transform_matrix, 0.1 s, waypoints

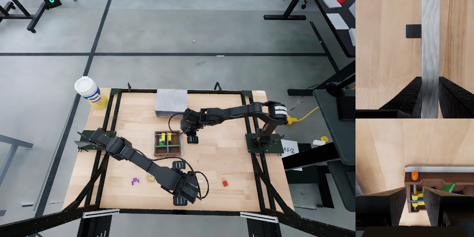R 49 -25 74, -2 49 -87, -100 -5 -1, 23. L -230 -10 102, 2 -25 -97, -100 -5 0, 12. Camera -243 14 920, 40 1 -92, 2 -100 0
right matrix: 0.051 -0.999 -0.016 0.049 -0.871 -0.052 0.488 -0.025 -0.488 -0.011 -0.873 0.074; gripper: 0.023
left matrix: 0.052 -0.999 0.017 -0.230 -0.966 -0.054 -0.254 -0.010 0.254 -0.003 -0.967 0.102; gripper: 0.012

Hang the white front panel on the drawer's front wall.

right matrix: 0.053 -0.998 -0.016 0.049 -0.869 -0.054 0.491 -0.025 -0.491 -0.012 -0.871 0.074; gripper: 0.025
left matrix: 0.066 -0.998 0.019 -0.230 -0.964 -0.068 -0.257 -0.010 0.257 -0.002 -0.966 0.104; gripper: 0.000
